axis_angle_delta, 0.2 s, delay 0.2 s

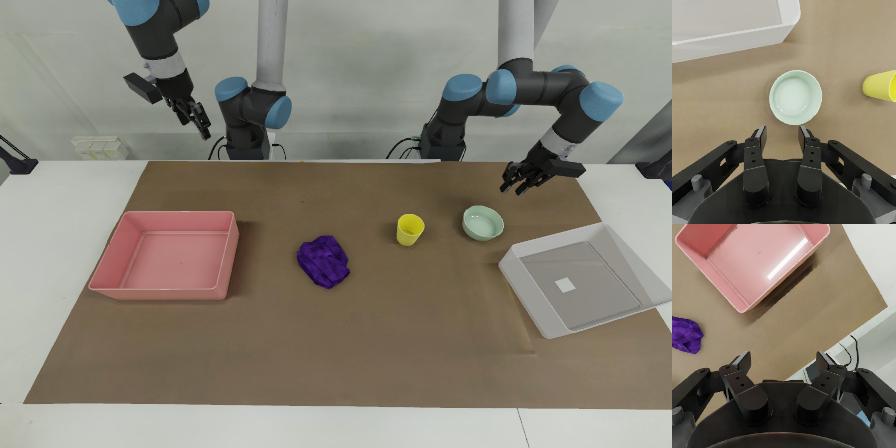R 336 -411 301, -1 -1 -100, -66 -76 1, 85. L 424 462 151, 2 -18 -98, 1 -98 18, 43. Camera 979 -61 798, -56 1 -83, 2 100 0

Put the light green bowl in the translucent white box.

right position: 0.0 0.0 0.0
left position: 2.5 1.8 -4.7; rotation: -0.25 0.10 0.96 13.0; gripper: 3.2
